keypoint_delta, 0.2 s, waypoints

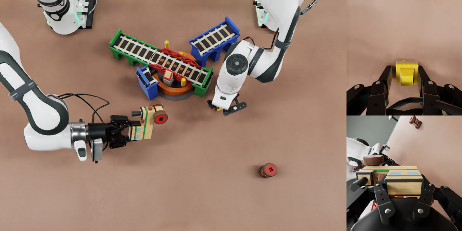R -144 887 252, 93 34 16, -20 81 -55, 64. L 192 1042 409, 1 100 -1, -94 0 -35, 40. Camera 1059, -1 94 33, 100 1 0

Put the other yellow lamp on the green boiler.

R500500500492532478508467522 L497501498536500515461500486
